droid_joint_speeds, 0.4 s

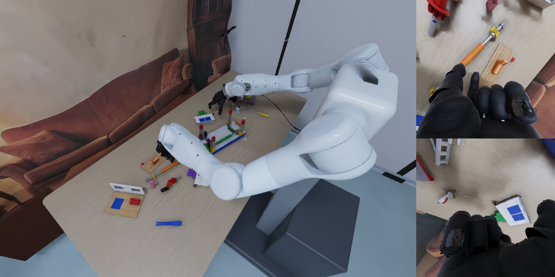R joints -48 -61 37 -70 -54 16 41, 569 -204 64, -12 32 -94, -92 32 22, 86, tips -30 -97 197, -23 -206 203, -6 -136 119, 4 -135 105, 26 -135 103. L joints 49 -66 -57 -57 85 -39 -37, 562 270 48, -37 10 -92, 89 -26 -38, 28, tips 15 134 192, 18 173 189, -2 143 106, 14 142 90, 39 133 86. Camera 75 610 843, 39 -54 -75, -81 -59 0

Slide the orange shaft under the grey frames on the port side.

[0.00, 0.00, 0.00, 0.00, 0.00, 0.00, 0.00, 0.02, 0.000, 0.000, 0.000, 0.000, 0.000, 0.000, 0.000, 0.000, 0.000, 0.000, 0.000, 0.000, 0.000, 0.000, 0.000, 0.00, 0.00, 0.01, 0.01, 0.00, 0.01, 0.00, 0.67, 0.000, 0.000, 0.000, 0.000, 0.000, 0.000, 0.000, 0.000, 0.000, 0.000, 0.000, 0.000, 0.000, 0.000, 0.000]
